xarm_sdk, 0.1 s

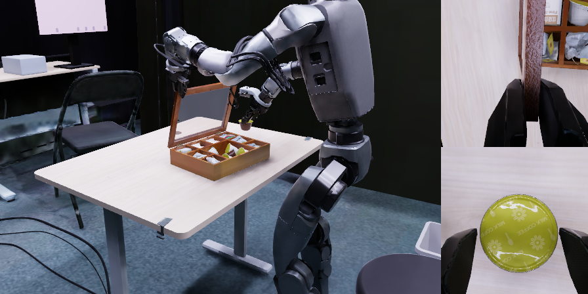R 351 -178 72, 57 11 -82, 13 -99 -5, 58. L 354 167 228, 23 -33 -91, -96 9 -28, 10. Camera -450 1014 470, 58 -75 -33, -79 -61 0
right.set_servo_cartesian([351.4, -177.8, 71.6, -176.8, -35.3, 5.4])
right.set_gripper_position(600)
left.set_servo_cartesian([354.3, 166.8, 227.5, -163.2, -17.4, -100.7])
left.set_gripper_position(100)

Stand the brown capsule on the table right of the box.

right.set_servo_cartesian([355.2, -188.4, 40.6, -177.8, -34.7, 5.1])
right.set_gripper_position(479)
left.set_gripper_position(0)
